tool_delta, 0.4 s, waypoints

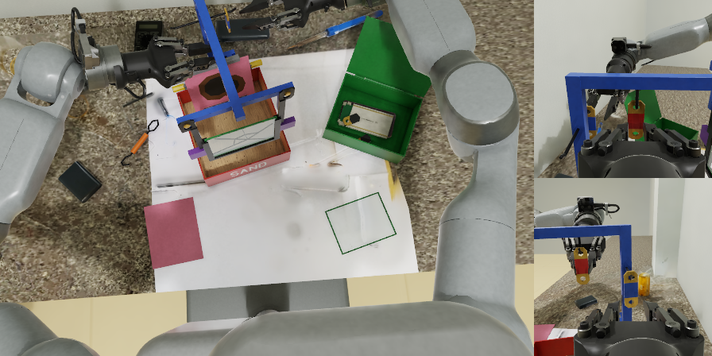R -40 768 515, -95 24 -17, -17 1 98, 36. L -95 740 422, 91 27 31, 33 -3 -94, 22. Camera 1044, 0 97 24, 100 0 0

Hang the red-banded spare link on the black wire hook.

R500500500500500500501 L501500498500496501495
